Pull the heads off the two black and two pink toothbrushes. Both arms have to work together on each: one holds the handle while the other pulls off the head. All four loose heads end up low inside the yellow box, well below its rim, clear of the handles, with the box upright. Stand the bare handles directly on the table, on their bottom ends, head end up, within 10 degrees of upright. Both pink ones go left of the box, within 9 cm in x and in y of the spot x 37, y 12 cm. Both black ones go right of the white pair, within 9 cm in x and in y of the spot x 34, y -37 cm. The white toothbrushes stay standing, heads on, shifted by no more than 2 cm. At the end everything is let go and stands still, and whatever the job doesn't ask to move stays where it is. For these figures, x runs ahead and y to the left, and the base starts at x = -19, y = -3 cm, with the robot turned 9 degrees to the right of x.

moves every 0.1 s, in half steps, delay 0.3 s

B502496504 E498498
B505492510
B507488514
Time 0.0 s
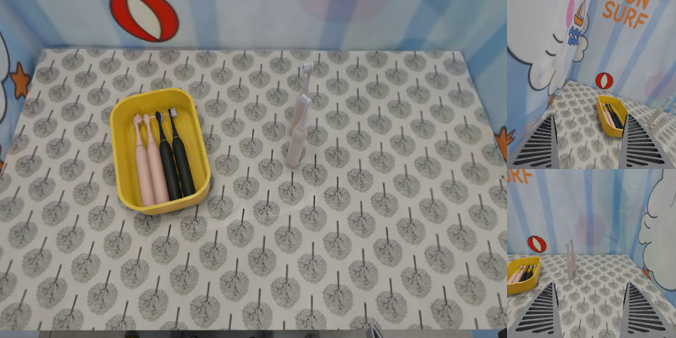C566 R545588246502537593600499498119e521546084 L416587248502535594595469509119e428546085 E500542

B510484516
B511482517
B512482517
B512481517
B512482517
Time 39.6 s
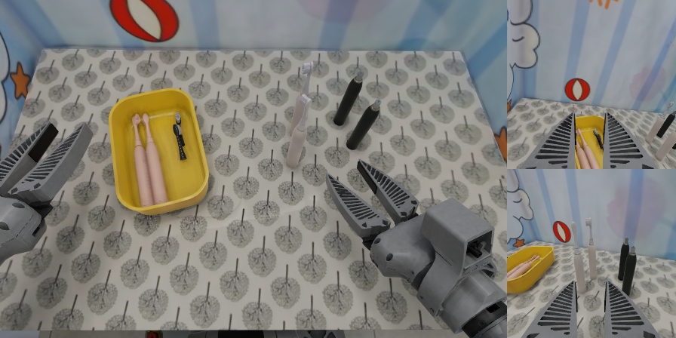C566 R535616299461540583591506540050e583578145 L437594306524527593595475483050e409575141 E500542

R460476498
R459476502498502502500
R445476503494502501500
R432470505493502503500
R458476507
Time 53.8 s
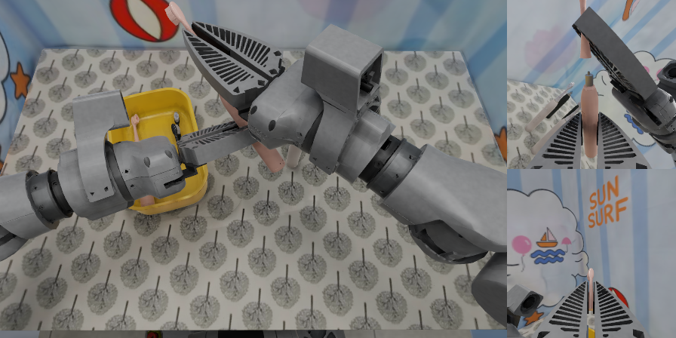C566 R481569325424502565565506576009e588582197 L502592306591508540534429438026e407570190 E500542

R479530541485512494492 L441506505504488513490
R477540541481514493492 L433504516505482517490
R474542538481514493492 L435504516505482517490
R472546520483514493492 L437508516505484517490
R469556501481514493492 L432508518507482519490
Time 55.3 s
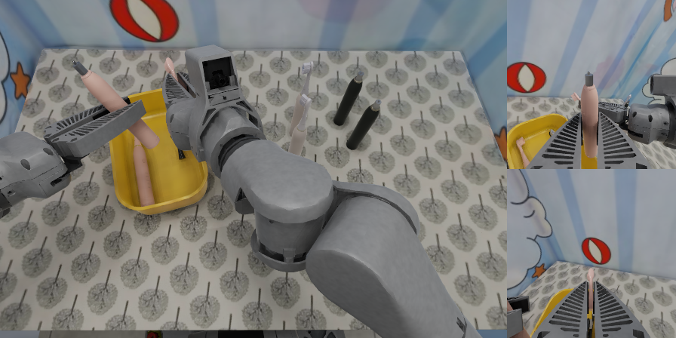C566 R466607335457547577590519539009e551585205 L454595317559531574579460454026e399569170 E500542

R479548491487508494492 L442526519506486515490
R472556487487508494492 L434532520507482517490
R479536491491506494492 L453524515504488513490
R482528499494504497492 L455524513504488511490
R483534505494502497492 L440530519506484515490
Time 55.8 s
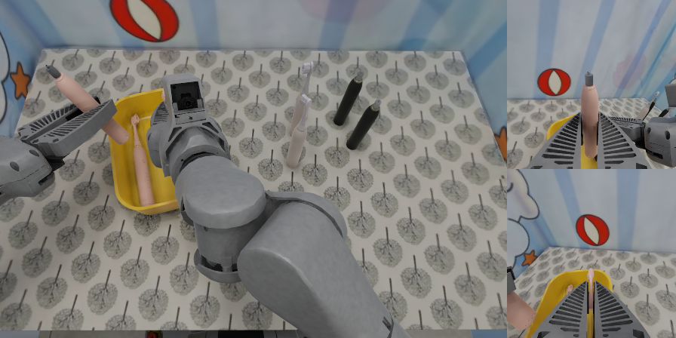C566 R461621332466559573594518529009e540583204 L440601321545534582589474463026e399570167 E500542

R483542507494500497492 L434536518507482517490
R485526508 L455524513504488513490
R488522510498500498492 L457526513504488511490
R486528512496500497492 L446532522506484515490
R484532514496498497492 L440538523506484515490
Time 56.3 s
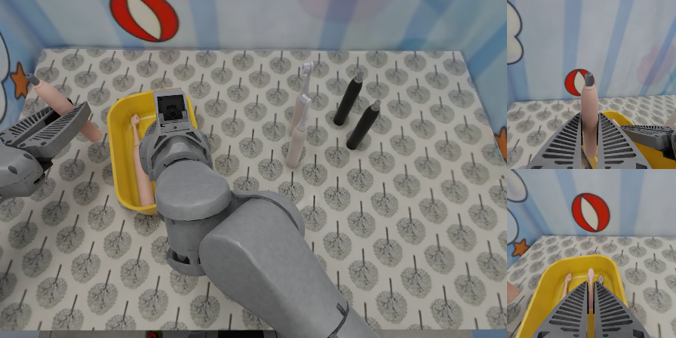C566 R458630332468563571595518526009e535580205 L429607324532535588595485471026e400571164 E500542

R488516510 L461522514505490509490
R492508509 L474528522503492507490
R493510507500498500492 L477546533503492507490
R493510507 L475546532503492507490
R495502505500500498514 L485544528503496505490
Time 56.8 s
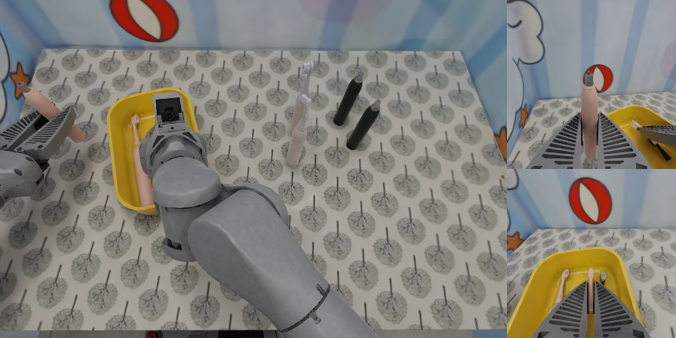C566 R456637334469566569595518526009e532578208 L418617329518535592598496482026e403573166 E500542

R495498503500500498509 L496552528
R500484500500498498507e511502508 L497538518
R505474497e515506505 L496518510
R499458492503500505500 L497508504
R490454484502500511500 L500508500
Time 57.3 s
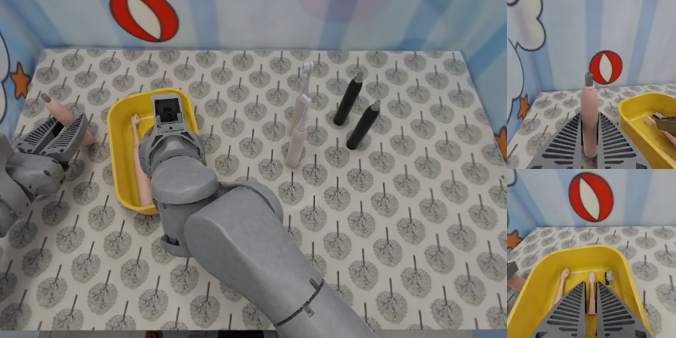C566 R455638334469567568595518526017e532577209 L416630335515535593599499485026e406575172 E500542

R494474485501500508500 L500508500
R490486486501500508540 L500508500
R484488487500500512540 L500508498
R482486489502502514529 L500508498
R485488492502502511511 L500508498
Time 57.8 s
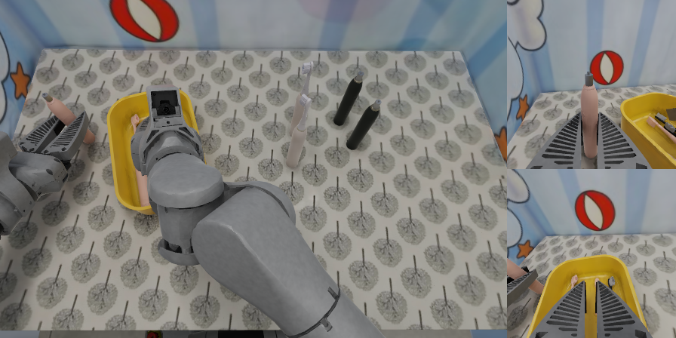C566 R454629332465563569594523526034e534579207 L415630335515534593599500485026e406575174 E500542

R485490492501500508505 L500506498
R487492494 L500506498
R489494494501500506500 L500506498
R489494494501500506500 L500506498
R489496494501500506500e511504498 L500506498
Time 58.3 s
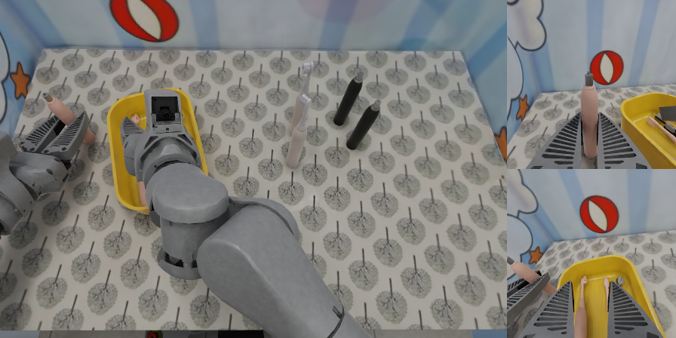C566 R451626330460560570592531525063e535581204 L415630335515534593599500485026e406575174 E500542

R487494494e510504500 L500506498
R492494497501500504500 L500508498
R494492499 L500508498
R496498499 L500506498
R496500497 L500506498
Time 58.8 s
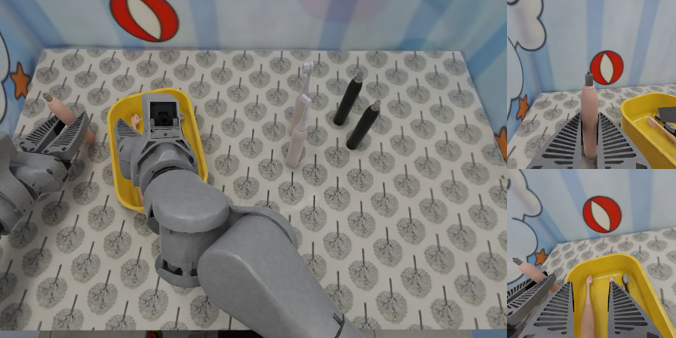C566 R449625329458557570590535525063e536581203 L415630335515534593599500485026e406575174 E500542

L500506498
L500506498
L500508498
L500506498
L500506498
L500506498
L500506498
R493512503498498498460 L500506498
R487522506495496495460 L500506498
R479534515493496493474 L500506498
R471544520491494491500 L500506498
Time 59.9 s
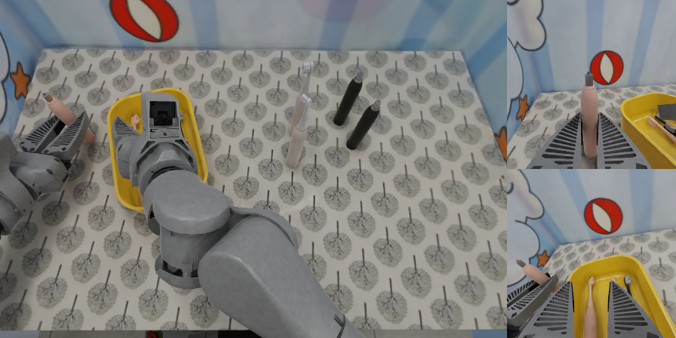C566 R448626329457557570590536526044e535581204 L415630335515534593599500485026e406575174 E500542

R474538520493494493500 L500506498
R480524523 L498506498
R484522522 L498506498
R487520518 L500506498
R492516513500500498492 L500506498
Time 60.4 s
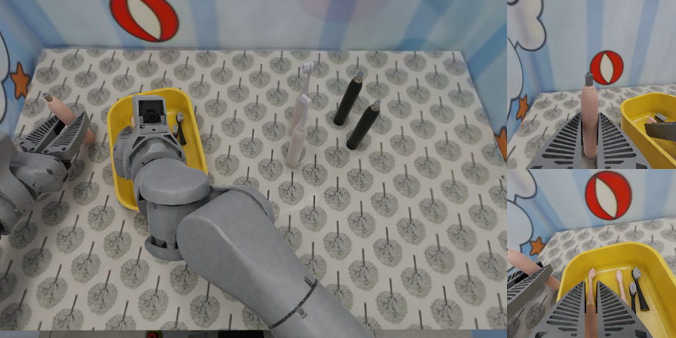C566 R442636332457564564590533527018e530576210 L415630335515534593599500485026e406575174 E500542

R492516509500500498492 L498506498
R493512507 L498506498
R495506505e506498511 L500506498
R499502504e513502510 L500506498500500500514
R511502510 L498506498500500500513
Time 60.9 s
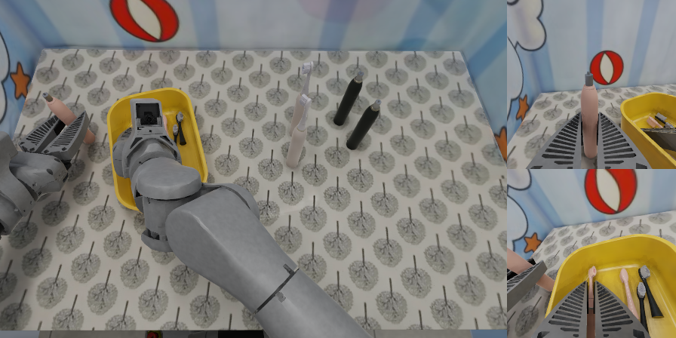C566 R440642334458564564591533527010e528574213 L415630335515534593599500485026e406575174 E500542

R511502508500502498490 L498504488498500500526
R505502505500502498490 L497496481500500500517
R504502503500500498492 L493486458500500500509
R504502503500500500492 L492478438
R504502503500500500492 L494486446
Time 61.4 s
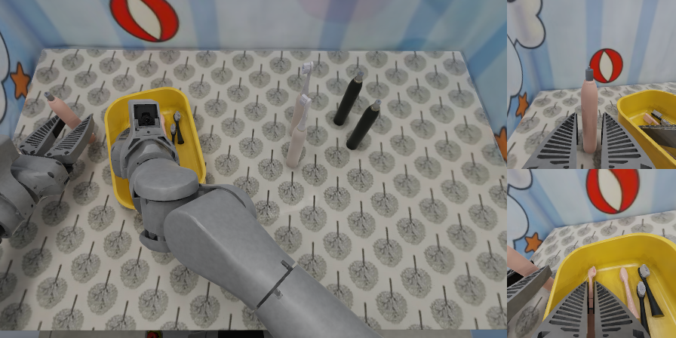C566 R439642334458564564590533527008e529573214 L416631333515534593599500484049e406575171 E500542

R506496501 L514486450497506493500
R506490501 L527474446498508488500
R504488501e515504508 L531470444498510489500
R510480504e521506507 L544474450494514487500
R514462512504500501492 L551472458495516483500
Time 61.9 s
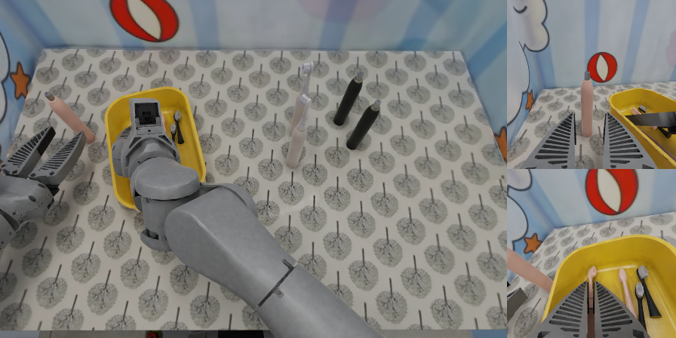C566 R439641334458564564591532527008e529574215 L416625322518534592598497482051e404574160 E500542

R513458508 L555468462495516483500
R512476504 L539478474496510489500
R516470501504498501492 L539476474496512489500
R522454502508496501492 L550470467497514483500
R526448502510494502492 L554466466495516483500e498496488
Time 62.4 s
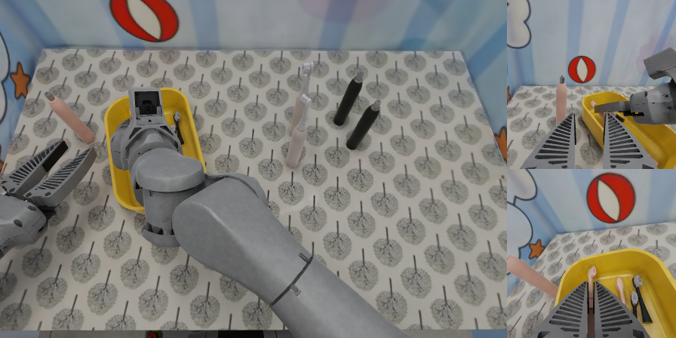C566 R442634335457563565590532528008e534576215 L428618310534535587594483471051e401570151 E500542

R520466501508496501492 L538476476496512487500
R525466494510494504492 L540472476496512487500
R532456489515492505492 L551466470497514483500
R542452489518490503492 L558464467495516481500
R532472493512494502492 L536478479496510487500
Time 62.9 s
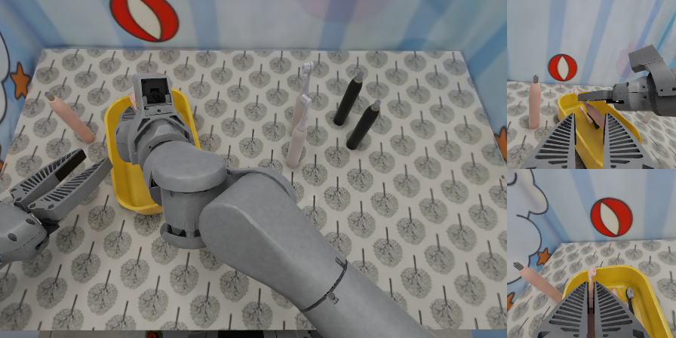C566 R446623335453556568588532535008e542579214 L440612303548534581587470461051e399569150 E500542

R536470492514494502492 L534480487498512488500
R543452487519490505492 L549472488497516483500
R551450486522490503492 L552474490495516481500
R553452484522490503492 L549478498495518481500
R551448484521488505492 L548480504495518481500
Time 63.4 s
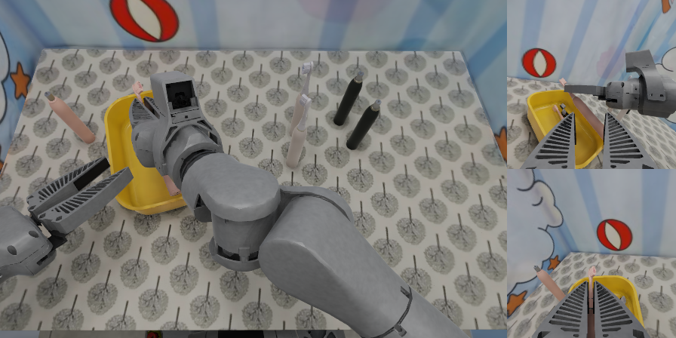C566 R454611331445544571583529547008e557584209 L453606296563529572576457452051e398568151 E500542

R551450486522490503492e564504466 L543478509497516481500
R551452484522490503492e560500465 L545478509497516481500
R546452477521488505492 L545478509495518479500
R548452481520490503492 L543476509495516479500
R549452484520490503492 L542474513497514481500
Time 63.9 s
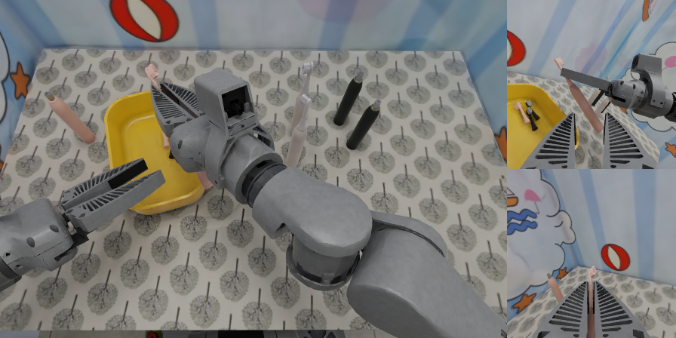C566 R464599327437530572578523559008e573585203 L465604295576522561561444444051e398568160 E500542

R548448481524488504492 L549472512497516481500
R548452481522490503492 L546472514497516483500
R552446478523488506492 L553458523498510486500
R556436477527486506492 L564446531500508488500
R547456483520490503492 L556450527501504494500
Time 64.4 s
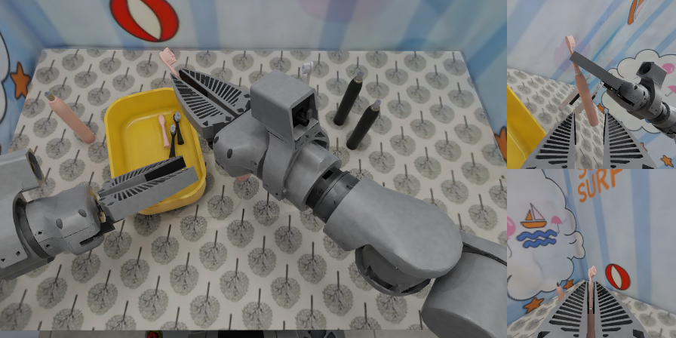C566 R475586322429513569570514570008e589582197 L478601295588512547541432440051e399569173 E500542

R532474487514494500492 L538458526
R515488494506496501492e504500490 L520472513
R506498499e495504493 L505484507
L499490504
L499490504
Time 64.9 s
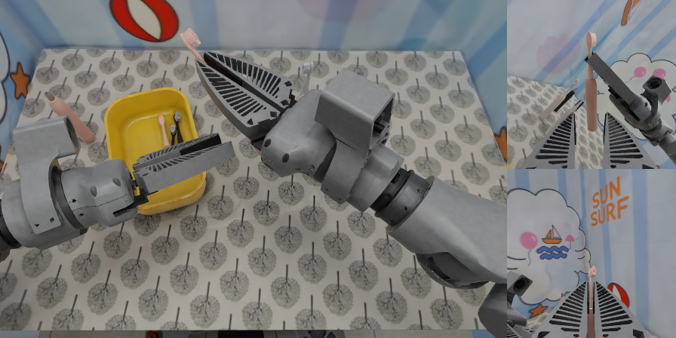C566 R485573318422499563563504578008e598578192 L491592300590508542535429439051e403570182 E500542

L497492504
L497492504
L497494504
L499496504
L500498502
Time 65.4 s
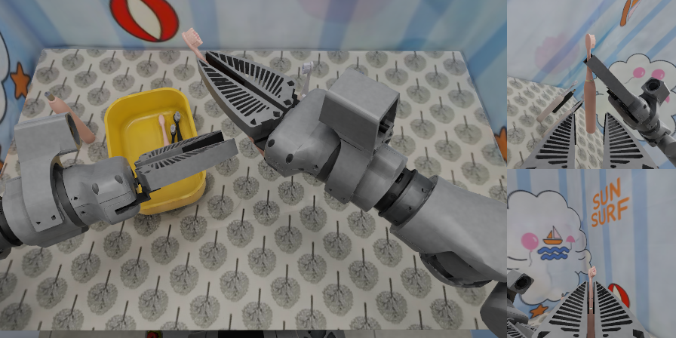C566 R485574318422499563562504578008e598579191 L491591300590507542534429438051e403570182 E500542

hold
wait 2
L509500508498500498500
L516500513
L533498520
L543498525498502500500
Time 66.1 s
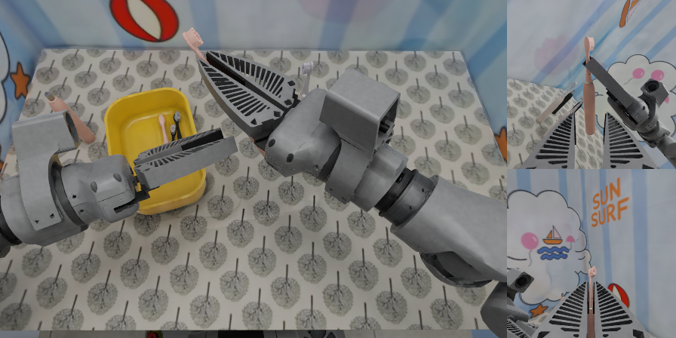C566 R485574318422499563563504578008e598579191 L491591301590506543534429439051e404570184 E500542

L545500523
L539504520
L530506515
L520506511
L511504506500500500487
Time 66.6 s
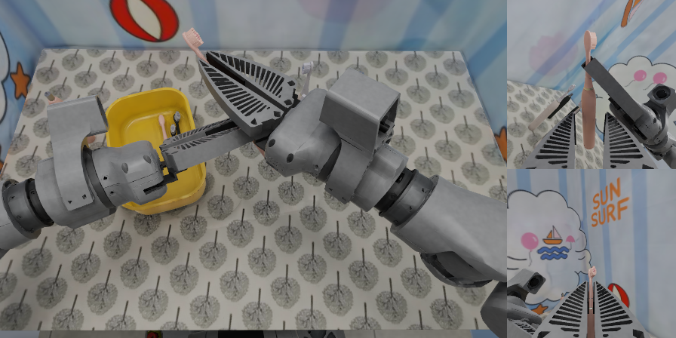C566 R485574318422499563563504578008e598579191 L501590306591506542533428439051e407571189 E500542

L504504503500500500487
L502506500500500502494
L502504498
L502504498
L500506498
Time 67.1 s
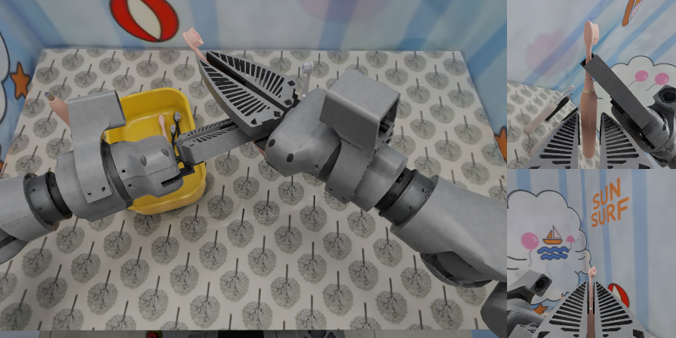C566 R485574318422499563563504578008e598579191 L503590307591505542532428439037e409572191 E500542

L500506498500500500463
L500504498500500500463
L500502498500500500475
L500500498500500500475
L500500500500500500475
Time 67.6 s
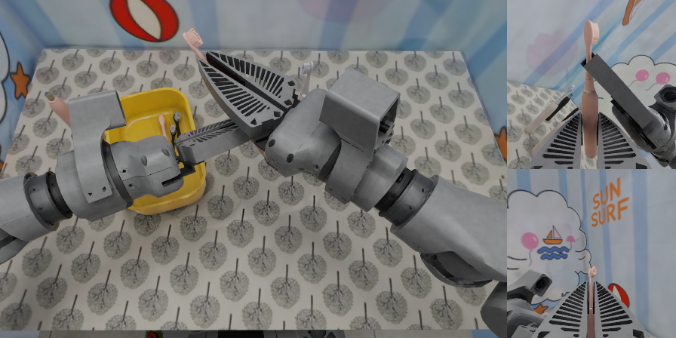C566 R485574317422499563562504578008e598579192 L503591307591506542533428439026e409572191 E500542

L500500500
hold
R497494506
R492490509
R486480514
R483474518
R481472519
R476470521
R480480509 L485500494
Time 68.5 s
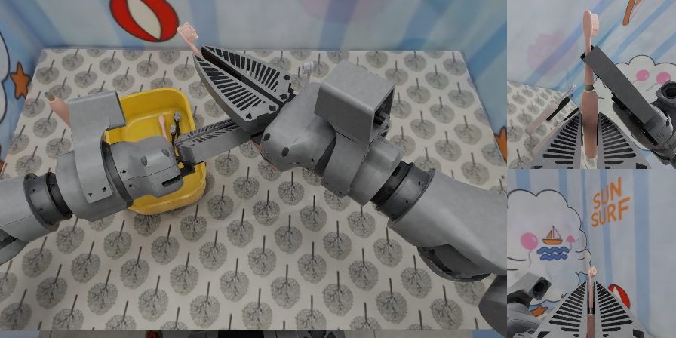C566 R483571320422499563562504578008e596579194 L503591307590506542533428439026e409572190 E500542

R490490500 L470498487
R488506500496502499492 L445498487501494506490
R483516505494504497492 L431498489502490511490
R481514503494504497492 L441504490502492511490
R474524510488508496492 L442508497504488513490
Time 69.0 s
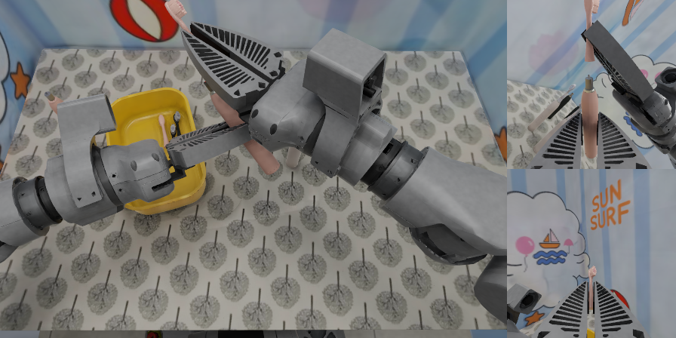C566 R481569323423500564564504577008e594580198 L497590306590507543535429439026e407572187 E500542

R465540517483512493492 L432506505505482519490
R463536514485510495492 L439504504505482517490
R459534516483512495492 L441506503505484517490
R456546519479516493492 L432506505505482519490
R457538517483512493492 L436504506505482519490
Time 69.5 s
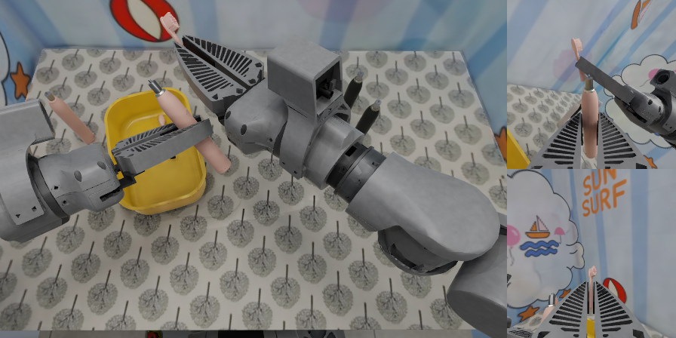C566 R475577326429511570570509570008e587582200 L480591306582517555552437442026e402571177 E500542

R457540515483512495492 L439510504505482519490e500506460
R457552513479516493492e417512513 L432512505507482521490e502506460
R456548507481512493492e417508511 L441510505505484519490
R458548499483512495492 L442516505505484517490
R460558496483514495492 L436522508505482519490
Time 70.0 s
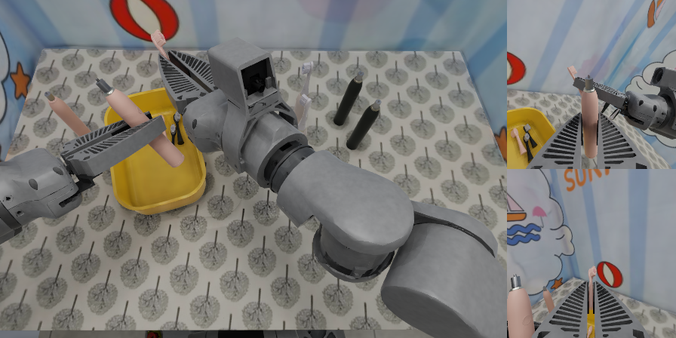C566 R467590332442529576581514557008e572584205 L463592308568527568571451449026e400571167 E500542

R457562491481512493492 L434524508507480519490
R459562489481512493492 L436526508507482519490
R459560487481514493492 L436532508507482517490
R458562485481514493492 L434532508507482517490
R467536489488506496492 L459520506504488511490
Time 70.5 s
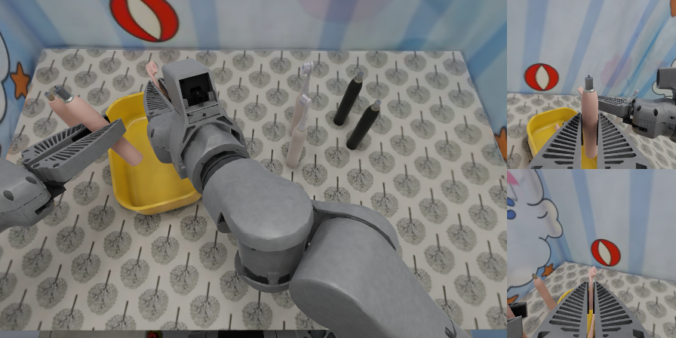C566 R460606332454544577588517543008e554585205 L448598310552533579585466459026e400571159 E500542

R471534493490506496492 L459520506504488513490
R472550496487510494492 L442526509507484517490
R463556492485510495492 L436534508507482517490
R474530496492506499492 L461522504504488511490
R479526503494502499492 L461524506504488511490
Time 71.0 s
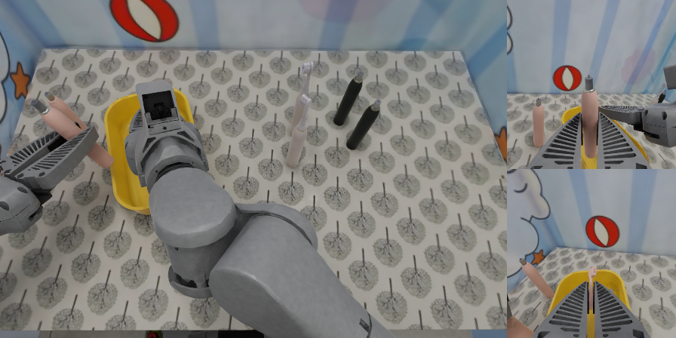C566 R454620330464557574593517532008e540582205 L434605312536535586593481469026e402572153 E500542

R480538509494502497492 L445532512506486515490
R478540511494502497492e468480513 L440538511506484515490
R478538511494500499492 L454546519504486513490
R481538515494498501492 L469556527505490509490
R487530516 L477544529505492507490
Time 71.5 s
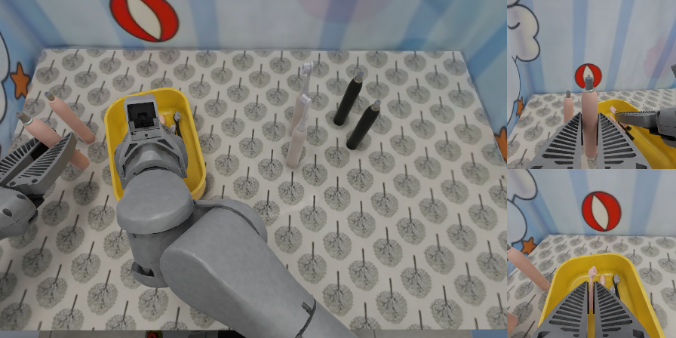C566 R449632330469563571595516527008e532578207 L421613314521535591598494480026e404573152 E500542

R492520515498500500492 L486542526504496503490
R490516511 L496550526
R491504509500500500514 L497538518
R495496505500500500509e506496515 L496518510
R500476500502500500507e517506509 L496518499
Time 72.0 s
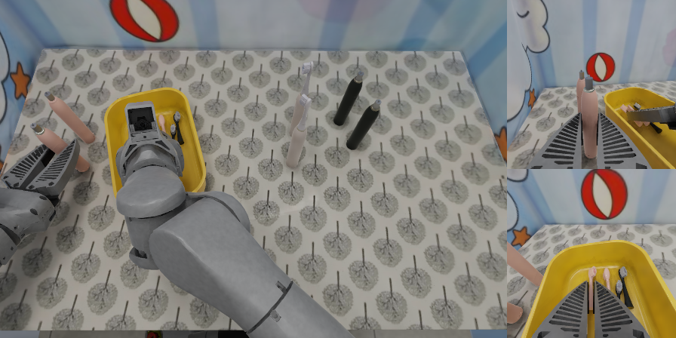C566 R446641332469566568595517527008e528575211 L418629319515535593599499485026e407576155 E500542

R511462498 L496516497
R510446489508500501500 L497516495
R511450483512500504500 L499516496
R511458483512500504500 L499516496
R508468485508500501500 L497516495
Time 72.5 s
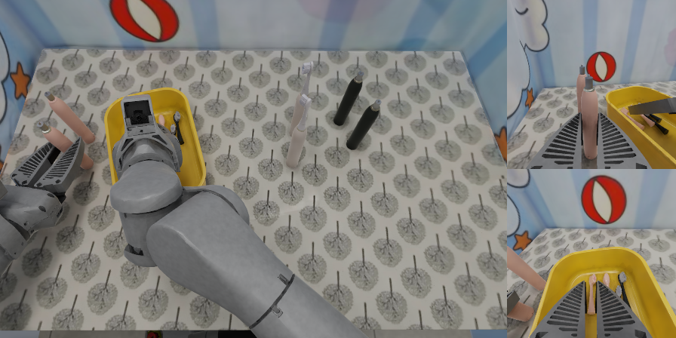C566 R447633333469564570595517526017e530576211 L417628321515532593599499485026e408577158 E500542

R506476491506500501500 L497516495
R504482490506500501500 L499516496
R503484492506500501500 L499516496
R501484494506502501500e500506478 L497516495
R501486494506502501500e495506479 L497516495
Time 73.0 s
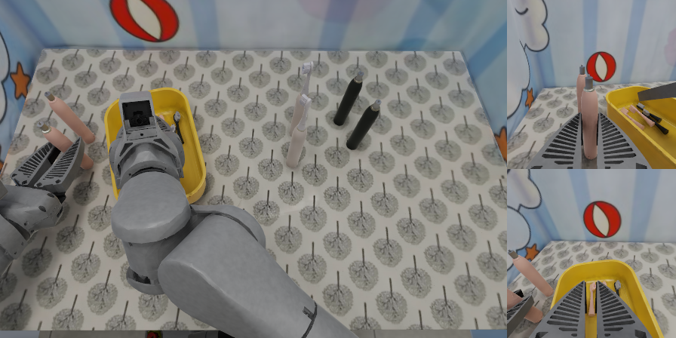C566 R450625330468558575595517527017e535580206 L417628321515532593599499485026e408577158 E500542

R497488491 L499516496
R499488496504500503500 L497516495
R500490498 L497516495
R501490496504500501500 L499516496
R499490496 L497516495
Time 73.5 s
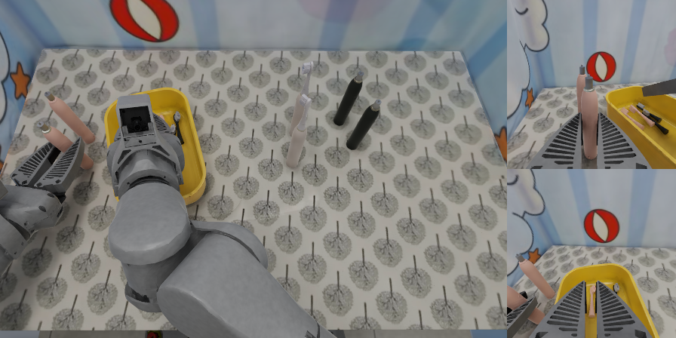C566 R450621329469555578595517526017e535581203 L417628321515532593599499485026e408577158 E500542

R499496496 L497516495
R496498497e496502489 L499516496
R496500497e495502491 L497516495
R497502495 L497516495
L499516496
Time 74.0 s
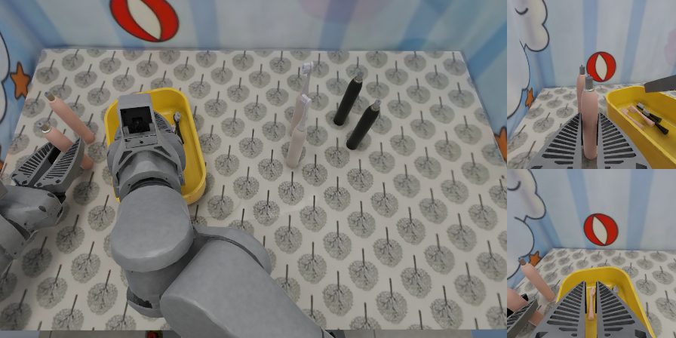C566 R451619330469553579595516526017e536582202 L417628321515532593599499485026e408577158 E500542

L497516495
L497516495
L499516496
L497516495
L497516495
L499516496
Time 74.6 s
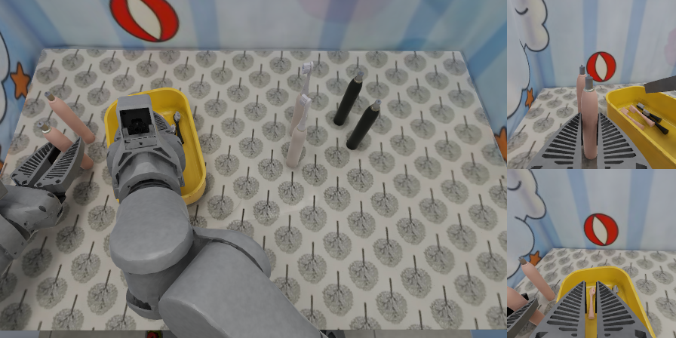C566 R451620329468553579595517527017e536582201 L417628321515532593599499485026e408577158 E500542

L497516495
R505490495504498503535 L497516495496498501514
R510482487508496503535 L497516495496498501513
R521468473512494504519 L498516489496498501526
R524454461513492506500 L496504489500500500518
R521470471510494504500 L497500491500500500509
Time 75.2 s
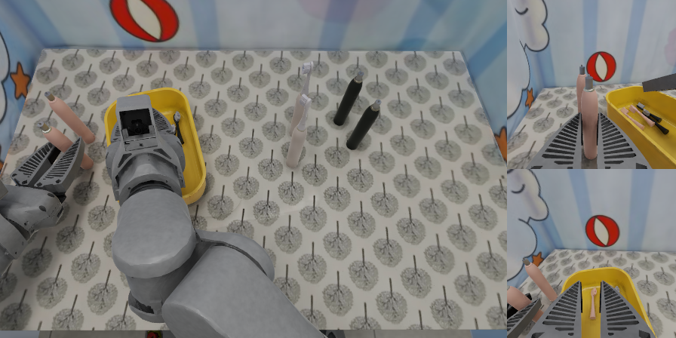C566 R451617328467551579594517529048e538583199 L417630320514534593599499485034e408577157 E500542

R521472469512494502500 L493490479
R522458461515492505500e552516456 L492484464
R525458459513492506500e552514456 L494488461
R529458458513492506500 L495472444
R533448459517492507500 L489454429
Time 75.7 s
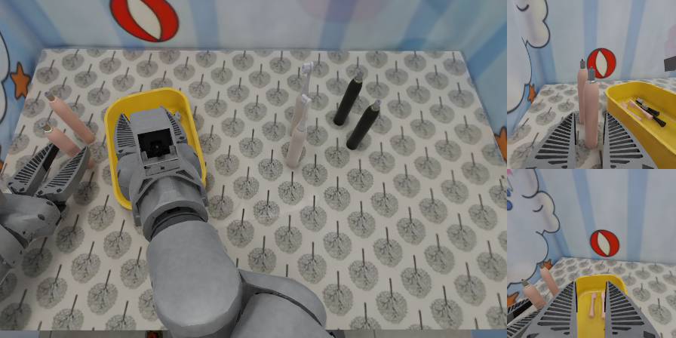C566 R456607321460541582592517536050e549587193 L416630316514534593599500485050e408576154 E500542

R525466470512494504500 L495456442
R515486482506496501500 L502468464
R509490493 L502470478
R509492497 L499474484
R507494497502500502500 L498478488
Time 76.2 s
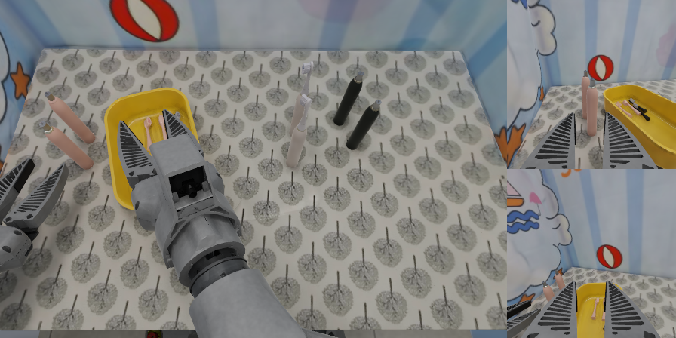C566 R461597311452530583588517545050e562590184 L414620303514534593599499485050e406572140 E500542

R506496499 L499484492
R504496501 L501486496
R502496502 L499486496
L499486496
L499488496
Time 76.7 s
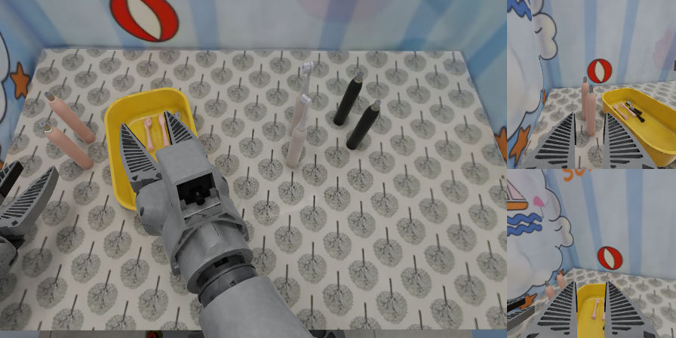C566 R462595310452528583588517545050e564590183 L414615300514534593599499485050e405570137 E500542

L498488498
L498486498
L498490498
L498496500
hold
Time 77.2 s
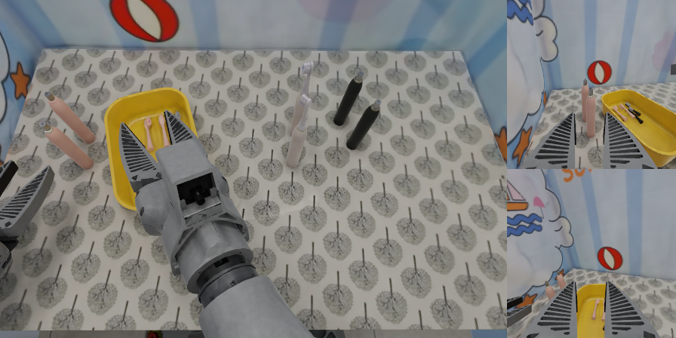C566 R462595310452528583588517545050e564590183 L414612300514534593599499485050e405569135 E500542

L498496500
L498496500
hold
hold
hold
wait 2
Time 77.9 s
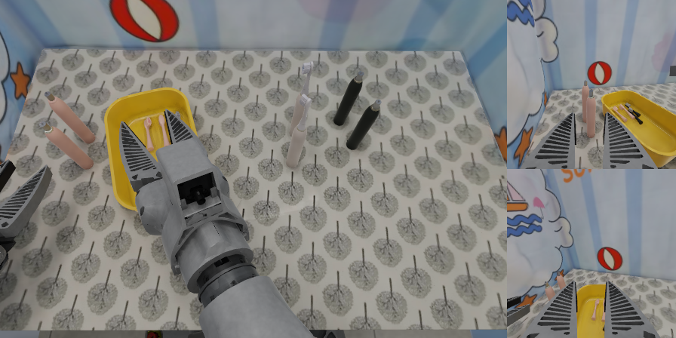C566 R462595310452528583588517545050e564590183 L414612299514534593599499485050e405569135 E500542

hold
hold
hold
hold
hold
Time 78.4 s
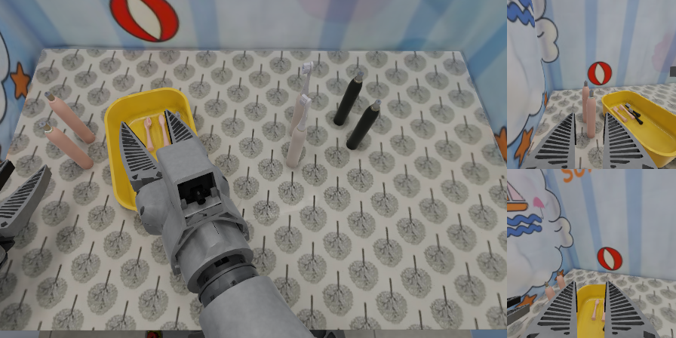C566 R462595310452528583588517545050e564590183 L414612299514534593599499485050e405569135 E500542

hold
hold
hold
hold
hold
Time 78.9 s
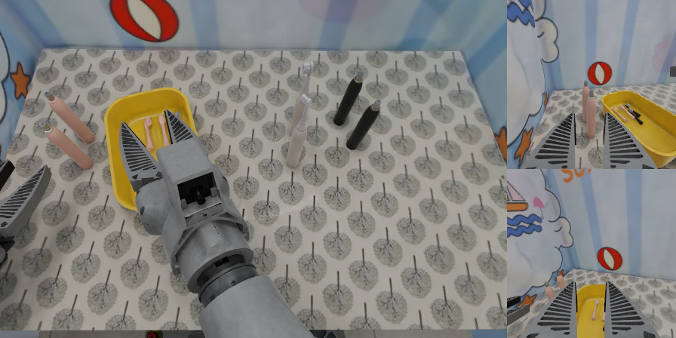C566 R462595310452528583588517545050e564590183 L414612299514534593599499485050e405569135 E500542

done
